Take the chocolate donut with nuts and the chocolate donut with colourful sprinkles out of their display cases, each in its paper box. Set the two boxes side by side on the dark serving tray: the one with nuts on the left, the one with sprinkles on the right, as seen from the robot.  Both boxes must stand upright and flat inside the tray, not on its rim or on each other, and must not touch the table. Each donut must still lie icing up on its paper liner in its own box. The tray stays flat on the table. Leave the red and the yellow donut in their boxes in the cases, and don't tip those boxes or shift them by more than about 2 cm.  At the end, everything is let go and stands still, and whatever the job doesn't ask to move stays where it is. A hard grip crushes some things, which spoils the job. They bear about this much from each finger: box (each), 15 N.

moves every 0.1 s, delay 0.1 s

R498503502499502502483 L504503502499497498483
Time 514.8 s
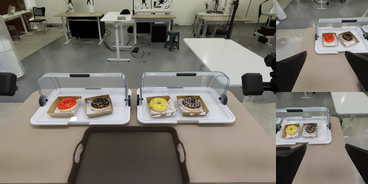C533 R595577368501566575600501498087 L391573365500563577600502499087

R497506505498504504484 L509507505498494495484
R496508506498506505500 L511508506498493494500
R496507506498506505506 L510508506499493494500
R496507506497506505481 L510507506499493494482
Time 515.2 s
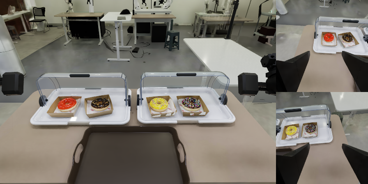C533 R594580370502568573599506492070 L394576367497566575600496507070

R497507506497506505484 L510508506498493494484
R496507506498506505495 L511508506498493494495
R496507505498505505508 L511508506498493494506
R496507505498505505481 L511507506499493494482
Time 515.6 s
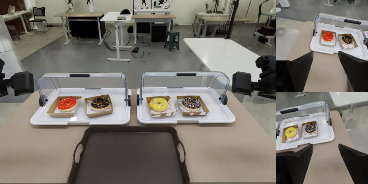C533 R592583372503571570598511485055 L398580369495568573598490516055

R497507506498506505484 L511506506499493494485
R497506506498506505500 L510507506499493494495
R496506506498505505481 L511507506499493494490
R496507506497505506471 L511508506498493494482
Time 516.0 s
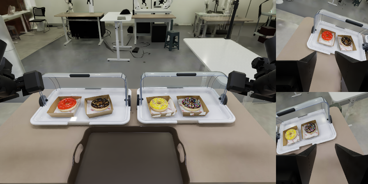C533 R590586374503574567595518476025 L403583372493570571595482527024

R496507506497506506487 L511507506498493494500
R496507505498506505508 L511507506498493494500
R496506506498506505500 L511507506499493494500
R496507506498506505500 L511507506499493494500
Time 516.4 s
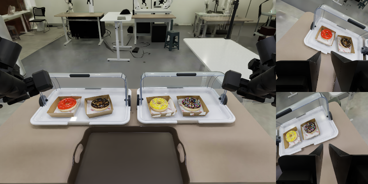C533 R589589376503577564592523468010 L407587374491572569590476537021

R496507506498505505500 L511508507498493494500
R496507505497505505500 L511507506498493494500
R496507506498506505500 L510507506498493494500
R496507506498506505500 L511507506499493494500
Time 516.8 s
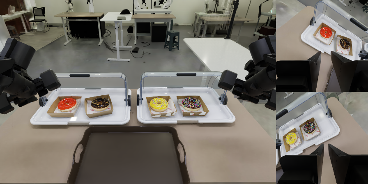C533 R587592378503579561587528459010 L412590376490575566584470546021

R495508506497505505500 L511507506499493494500
R497506506498505505500 L511507506498493494500
R496508505498506505500 L511507506498493494500
R496507506497506505500 L510508506498493494500
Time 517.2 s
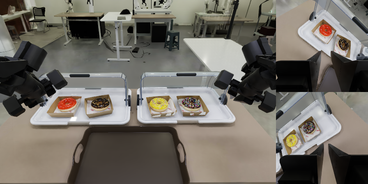C533 R586595380503581558582531453010 L415593378490577563577466554021

R496507506497506506500 L511508506499493494500
R497506506498505505500 L512508506499493494500
R496507506498505505500 L511508506498493494500
R496507506498506505500 L511507506498493494500
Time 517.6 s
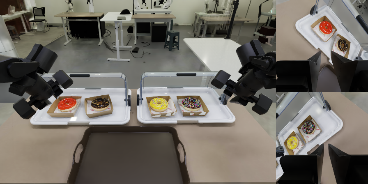C533 R584598383501584555576535445010 L420597381490579560567461563021

R495507505498506505500 L511507506498493494500
R496507506498506505500 L512507506499493494500
R496507506497505505500 L512507506499493494500
R495507506497505506500 L512507506498493494500
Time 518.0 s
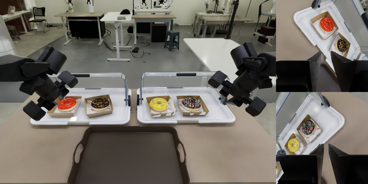C533 R582601385500586552568538437010 L424600383490581557557458570021

R495507505498505506500 L511507506498493494500
R496507506498506505500 L511508506499494494500
R497507506498506505500 L511508506499494494500
R496507506498505505500 L512507506498493494500
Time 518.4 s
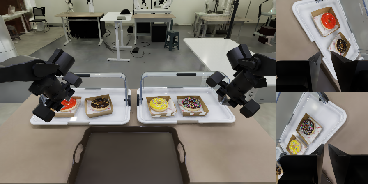C533 R580604387498587549560540431010 L428604386490583555547456576021

R495507506498505505500 L512506506498493494500
R495507506497506505500 L512507506498493494500
R496507506497506506500 L512508506499493494500
R495507506497505506500 L511508506499493493500
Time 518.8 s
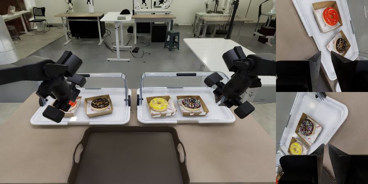C533 R578607389496589545552541425010 L433607388491585551535455582021

R495507506498505505500 L511508505498493494500
R496507506498506505500 L511507506498493494500
R496507506498506505500 L511507506498493494500
R496507506497506505500 L512507506499493493500
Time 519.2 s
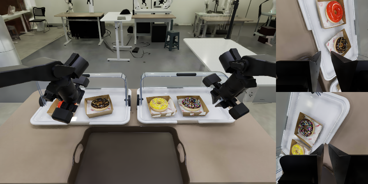C533 R577610391494590543544541420010 L436610390493587549525454585021

R496506505497505505500 L511507506499493494500
R496507505498505505500 L512507506498493494500
R496507506498506506500 L512508507498493494500
R495508506498506506500 L512508506498493494500
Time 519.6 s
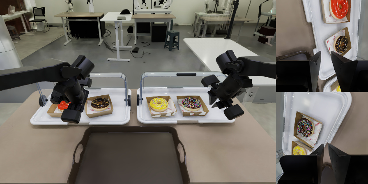C533 R575614393491591540534541415010 L441614392495589546511455589021

R496506507498506505500 L511507506499494494500
R496507506498505505500 L512507506499494494500
R496506506497505505500 L512507505498493494500
R496507505497505505500 L512507505498493494500
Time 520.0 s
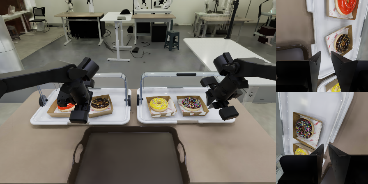C533 R573617396487592538525540412010 L445618395498590544499456590021

R497503504499504503500 L507505503499496496500
R498504503499503503500 L507504504500497496500
R498504504499503503500 L508504504499496496500
R497505505498504504500 L509505505499495496500
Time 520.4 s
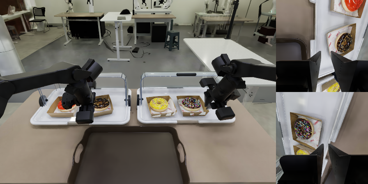C533 R572618397486592536519539410010 L448620396499591542492458590021

R497505505498504504500 L508505504499495496500
R497504504499504503500 L506504504499496496500
R498504502499503502500 L506503503499496496500
R499502503 L505502502499497497500
